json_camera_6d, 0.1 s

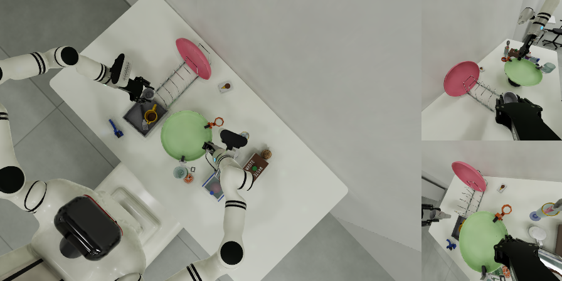R -1 16 1235, -25 -29 92, 87 35 35, 4. L -228 -169 1186, 60 22 77, -21 97 -11, 41. Camera 1354, 1 -7 -100
{"right": {"position": [-0.001, 0.016, 1.235], "rotation": [0.419, -0.892, -0.166, 0.872, 0.346, 0.346], "gripper": 0.004}, "left": {"position": [-0.228, -0.169, 1.186], "rotation": [0.773, 0.101, -0.626, -0.215, 0.971, -0.109], "gripper": 0.041}}

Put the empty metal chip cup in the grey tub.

{"right": {"position": [-0.001, 0.016, 1.235], "rotation": [0.420, -0.892, -0.167, 0.872, 0.346, 0.346], "gripper": 0.000}, "left": {"position": [-0.249, -0.164, 1.217], "rotation": [0.778, 0.098, -0.621, -0.207, 0.972, -0.106], "gripper": 0.027}}
